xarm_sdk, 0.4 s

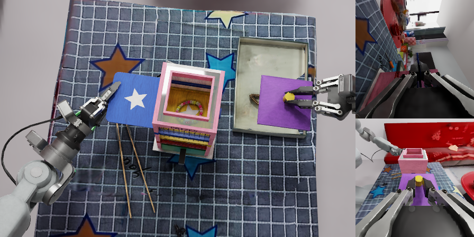R 429 -227 309, 9 91 -41, 100 -10 0, 20. L 482 166 195, 81 -59 0, 0 -1 100, 4. Camera 137 3 1155, 27 1 -96, 4 -100 0
right.set_servo_cartesian([428.8, -226.6, 309.1, 180.0, -65.5, 84.3])
right.set_gripper_position(168)
left.set_servo_cartesian([482.3, 165.6, 194.5, 90.2, -0.3, 54.0])
left.set_gripper_position(34)

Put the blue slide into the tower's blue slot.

right.set_servo_cartesian([428.8, -226.4, 309.2, 179.9, -65.5, 84.4])
right.set_gripper_position(0)
left.set_servo_cartesian([478.7, 138.9, 193.7, 90.2, -0.3, 53.6])
left.set_gripper_position(0)
